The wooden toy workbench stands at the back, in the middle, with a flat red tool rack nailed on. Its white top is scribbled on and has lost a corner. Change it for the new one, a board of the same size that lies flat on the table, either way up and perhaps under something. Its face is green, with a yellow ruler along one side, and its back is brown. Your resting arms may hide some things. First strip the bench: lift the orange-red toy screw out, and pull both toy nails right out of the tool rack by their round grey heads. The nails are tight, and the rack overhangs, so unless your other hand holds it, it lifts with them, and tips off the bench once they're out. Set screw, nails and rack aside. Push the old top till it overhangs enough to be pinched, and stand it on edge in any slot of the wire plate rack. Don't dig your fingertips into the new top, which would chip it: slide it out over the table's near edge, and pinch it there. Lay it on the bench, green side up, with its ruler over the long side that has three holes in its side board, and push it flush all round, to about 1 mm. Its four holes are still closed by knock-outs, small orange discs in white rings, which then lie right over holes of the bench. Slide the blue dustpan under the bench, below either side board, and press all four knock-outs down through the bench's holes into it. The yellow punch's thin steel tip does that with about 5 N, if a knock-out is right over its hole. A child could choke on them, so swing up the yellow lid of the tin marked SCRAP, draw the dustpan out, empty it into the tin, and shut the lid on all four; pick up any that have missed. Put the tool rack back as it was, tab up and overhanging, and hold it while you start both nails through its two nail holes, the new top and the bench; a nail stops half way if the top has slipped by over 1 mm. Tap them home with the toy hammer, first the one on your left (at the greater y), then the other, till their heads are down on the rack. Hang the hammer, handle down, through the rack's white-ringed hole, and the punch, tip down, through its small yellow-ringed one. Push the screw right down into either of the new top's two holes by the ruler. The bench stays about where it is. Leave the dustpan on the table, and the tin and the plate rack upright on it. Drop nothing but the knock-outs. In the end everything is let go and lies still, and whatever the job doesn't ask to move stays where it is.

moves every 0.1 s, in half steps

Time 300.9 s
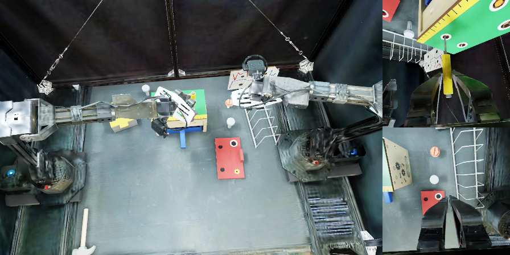C565 R541698362499595531600499506000 L493696369546571553425500566016

L497504507
L497504507
L495504505
L495504505
L497504507
L497504507
L497502507
L497500507
L497498508
L497496507
L497496507
L497498507
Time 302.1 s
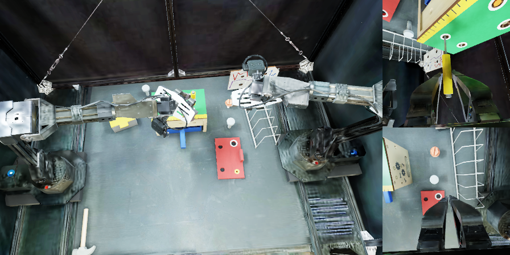C565 R541698362499595531600499506000 L493695369546571553425499566016

L499498506
L499498504
L499498504
L497498505
L497498505
L499498504
L497498505
L497498505
L497498505
L499498504
L497498505
L497498505
L497498505
L499498504
L497498505
L499498504
L499498504
L499498504
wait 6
L500498500
L500498502
hold
hold
hold
